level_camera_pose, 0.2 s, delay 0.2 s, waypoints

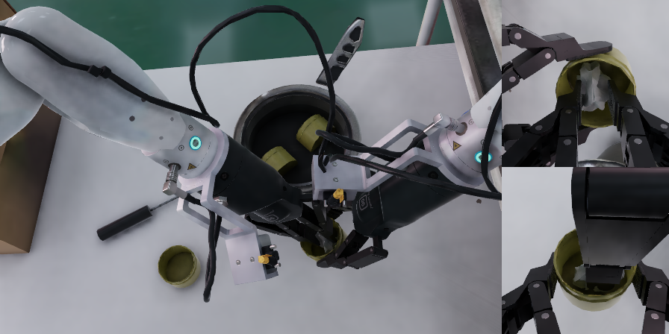R 11 609 185, -57 82 -10, 2 13 99, 61. L 13 600 192, 52 84 -12, -85 53 1, 22. Camera 701, -14 88 46, 99 15 0
R503652296443582490502513599061 L503650298552584488415553501022

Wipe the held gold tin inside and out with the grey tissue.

R502652297443582490502513599050 L503651297552585488427551545012
